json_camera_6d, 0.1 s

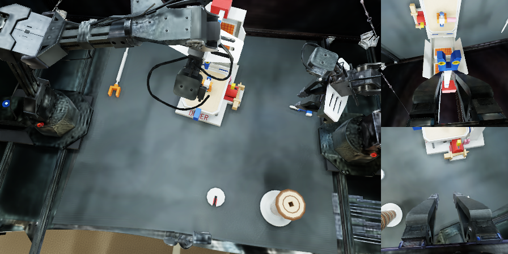R 279 -68 668, -49 10 87, 42 -84 34, 25. L 41 -184 604, 14 -11 98, -95 -29 10, 12. Camera 802, 1 -38 -93
{"right": {"position": [0.279, -0.068, 0.668], "rotation": [-0.763, -0.532, -0.367, 0.423, -0.840, 0.339], "gripper": 0.025}, "left": {"position": [0.041, -0.184, 0.604], "rotation": [-0.278, 0.949, 0.149, -0.951, -0.294, 0.098], "gripper": 0.012}}

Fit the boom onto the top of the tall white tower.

{"right": {"position": [0.279, -0.068, 0.668], "rotation": [-0.764, -0.532, -0.365, 0.423, -0.840, 0.339], "gripper": 0.026}, "left": {"position": [0.041, -0.183, 0.606], "rotation": [-0.274, 0.950, 0.152, -0.952, -0.290, 0.093], "gripper": 0.010}}
